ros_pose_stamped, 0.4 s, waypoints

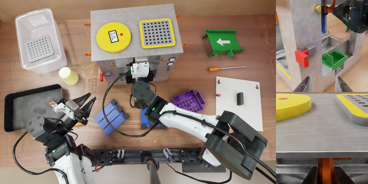R 371 32 231, 99 9 -7, 9 -100 -1, 16. L 224 210 205, 76 -64 -7, -65 -76 -1, 24. Camera 64 30 783, 30 0 -96, -2 -100 -1
right_pose: {position: {x: 0.3707, y: 0.0317, z: 0.2310}, orientation: {x: -0.729, y: -0.029, z: -0.683, w: 0.032}}
right_gripper: {position: 0.0156}
left_pose: {position: {x: 0.2243, y: 0.2100, z: 0.2047}, orientation: {x: 0.685, y: -0.254, z: 0.642, w: 0.232}}
left_gripper: {position: 0.0239}

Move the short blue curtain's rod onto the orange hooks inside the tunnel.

right_pose: {position: {x: 0.3579, y: 0.0305, z: 0.2301}, orientation: {x: -0.729, y: -0.027, z: -0.683, w: 0.031}}
right_gripper: {position: 0.0305}
left_pose: {position: {x: 0.2399, y: 0.2254, z: 0.1995}, orientation: {x: 0.732, y: -0.167, z: 0.623, w: 0.219}}
left_gripper: {position: 0.0437}
